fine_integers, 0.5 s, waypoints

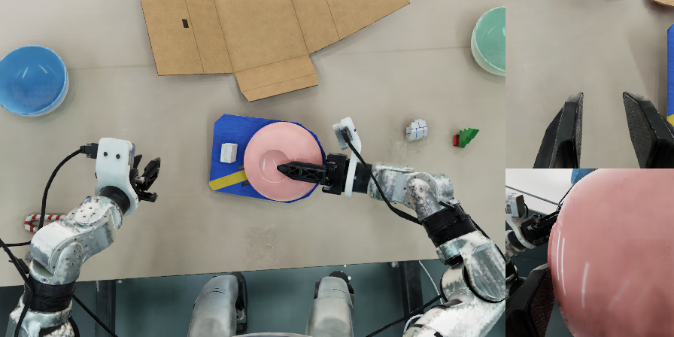R 306 -55 95, 27 93 -23, 32 -31 -89, 61. L 330 176 86, 70 -30 -64, -25 -95 17, 30. Camera 140 12 826, 22 -1 -98, -5 -100 0
30586,-5463,9542,-18286,-1161,-4864,6094,33048,17554,8642,26263,-2327,11668,2989

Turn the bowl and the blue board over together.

30933,-5297,10550,-18127,-1306,-5069,1986,33349,17835,9029,26249,-2234,11943,3074
